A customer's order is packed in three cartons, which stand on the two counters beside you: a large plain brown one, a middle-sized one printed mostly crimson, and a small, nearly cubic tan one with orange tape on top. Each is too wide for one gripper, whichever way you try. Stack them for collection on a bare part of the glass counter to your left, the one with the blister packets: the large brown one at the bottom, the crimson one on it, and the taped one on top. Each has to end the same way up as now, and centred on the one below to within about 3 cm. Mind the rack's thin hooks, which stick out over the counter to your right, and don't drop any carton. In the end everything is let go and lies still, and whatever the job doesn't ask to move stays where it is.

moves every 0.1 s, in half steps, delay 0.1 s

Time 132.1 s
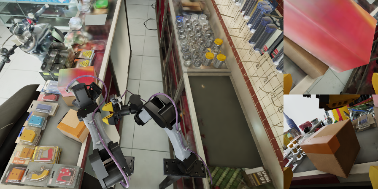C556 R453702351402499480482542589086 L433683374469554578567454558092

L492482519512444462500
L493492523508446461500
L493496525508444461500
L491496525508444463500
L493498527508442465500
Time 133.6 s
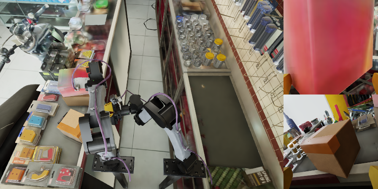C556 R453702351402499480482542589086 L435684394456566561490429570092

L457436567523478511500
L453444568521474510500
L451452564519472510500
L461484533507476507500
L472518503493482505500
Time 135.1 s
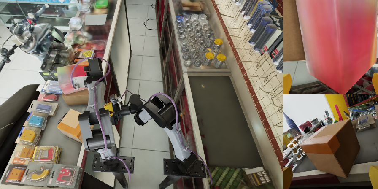C556 R453702351402499480482542589086 L433683393453568556484430570092

L492498465495490507500
L492494465495490507500
L494492464497490506500
L492494467497490506500
L493496473497490506500
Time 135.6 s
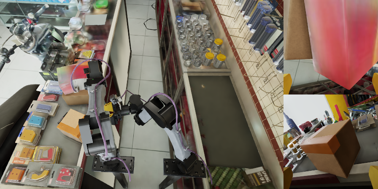C556 R453702351402499480482542589086 L434682389453568556484431570092

L490498479495490507500
L490500483495490507500
L490498483495490507500
L490498483497490508500
L490496485497490508500
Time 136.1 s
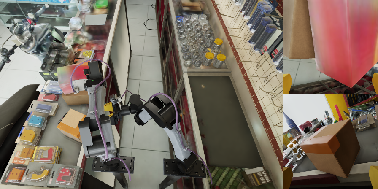C556 R453702351402499480482542589086 L434682388453568555483431571092

L488496485497490508500
L488496487497490508500
L488496487497490506500
L488496487499490506500
L490496487499490506500
L490496487499490506500
L490496487497490506500
L490496487497492508500
R496500500 L489488459497502506494
R494500501 L490482429494514505494
R492500501 L494476414494522503500
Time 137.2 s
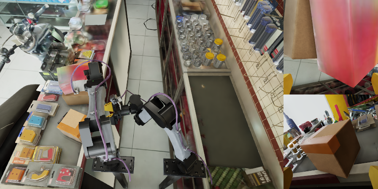C556 R453702351402499480482541589086 L434682384454569556484431571087

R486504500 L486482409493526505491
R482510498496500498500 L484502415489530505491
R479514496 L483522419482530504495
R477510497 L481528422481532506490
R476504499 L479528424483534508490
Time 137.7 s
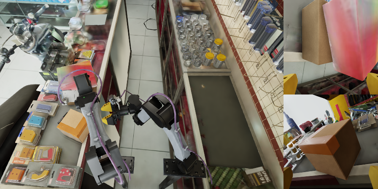C556 R450704351402499479480541589086 L428679367459569560494432573074

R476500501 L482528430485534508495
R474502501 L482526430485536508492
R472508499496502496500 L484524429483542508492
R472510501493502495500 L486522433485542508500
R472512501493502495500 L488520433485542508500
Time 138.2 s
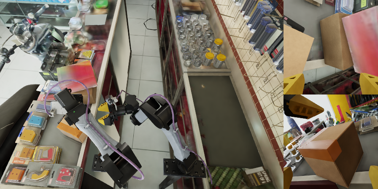C556 R447702350402498478479539590086 L420682352463571560505437578061

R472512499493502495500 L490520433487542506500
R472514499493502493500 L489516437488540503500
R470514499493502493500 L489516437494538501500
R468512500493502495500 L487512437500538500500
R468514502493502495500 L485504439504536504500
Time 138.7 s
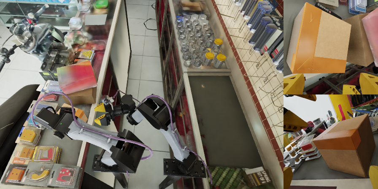C556 R441702350403498476477539589086 L413688334472575560517443580061

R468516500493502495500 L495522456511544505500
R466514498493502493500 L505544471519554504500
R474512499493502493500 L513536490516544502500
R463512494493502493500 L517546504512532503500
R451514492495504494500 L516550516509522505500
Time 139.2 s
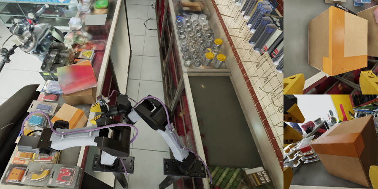C556 R437702349403498475476539589086 L410694325481572567531440574061

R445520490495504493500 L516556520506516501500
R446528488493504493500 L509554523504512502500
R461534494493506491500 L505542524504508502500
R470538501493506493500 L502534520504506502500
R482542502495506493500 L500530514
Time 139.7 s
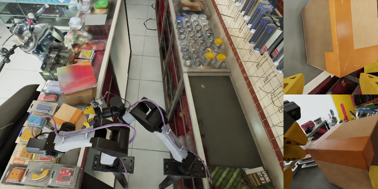C556 R428705347403498475476540588086 L413704328485571569539440570061

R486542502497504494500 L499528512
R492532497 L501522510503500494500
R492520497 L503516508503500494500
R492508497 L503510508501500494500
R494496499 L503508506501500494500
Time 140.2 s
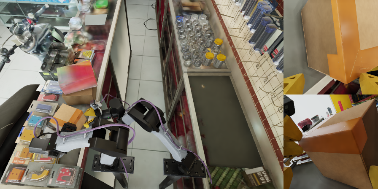C556 R427710347403500475478542588086 L412706328484570570540440569061

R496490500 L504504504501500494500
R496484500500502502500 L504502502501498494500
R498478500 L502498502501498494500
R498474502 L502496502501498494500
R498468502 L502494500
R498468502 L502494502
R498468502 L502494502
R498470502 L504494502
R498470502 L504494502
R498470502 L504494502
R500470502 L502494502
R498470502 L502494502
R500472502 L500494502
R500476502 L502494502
